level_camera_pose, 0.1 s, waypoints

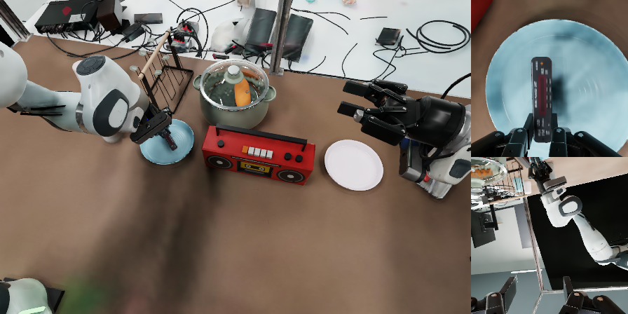R 195 348 312, -92 1 40, -39 -16 -91, 60. L -252 731 500, 21 97 14, -81 25 -53, 23. Camera 766, -1 88 48, 100 1 0
R549587328408501540461484409060 L437683375521597514419525447023

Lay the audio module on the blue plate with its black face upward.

R549587328408502540460485410060 L437685376521597514419525448000
